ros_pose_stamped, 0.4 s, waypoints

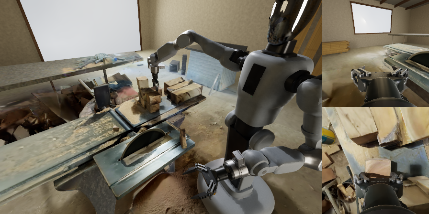R 368 -739 74, -3 -1 -100, 2 100 -1, 84. L 546 220 117, 96 -15 -24, -16 -99 -2, 102. Camera 761 528 720, -28 -80 -53, -94 33 0
right_pose: {position: {x: 0.3681, y: -0.7385, z: 0.0745}, orientation: {x: -0.011, y: -1.000, z: 0.004, w: 0.014}}
right_gripper: {position: 0.0838}
left_pose: {position: {x: 0.5456, y: 0.2198, z: 0.1167}, orientation: {x: 0.786, y: -0.067, z: 0.613, w: 0.042}}
left_gripper: {position: 0.1018}

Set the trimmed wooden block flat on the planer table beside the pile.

right_pose: {position: {x: 0.3712, y: -0.7404, z: 0.0587}, orientation: {x: -0.010, y: -1.000, z: 0.005, w: 0.010}}
right_gripper: {position: 0.0430}
